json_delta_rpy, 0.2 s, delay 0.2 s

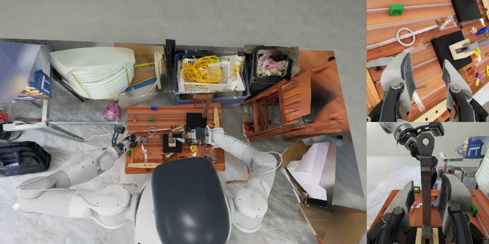R 343 41 217, -6 96 27, 100 6 0, 29. L 336 274 167, 64 -56 -53, -29 -82 50, 36. Camera 73 3 1325, 30 1 -95, 4 -100 0

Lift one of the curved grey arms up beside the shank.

{"right": {"grip": 0.24}, "left": {"position": {"x": -3.3, "y": -3.2, "z": -8.9}, "rotation": {"roll": 2.4, "pitch": 4.6, "yaw": 6.3}}}
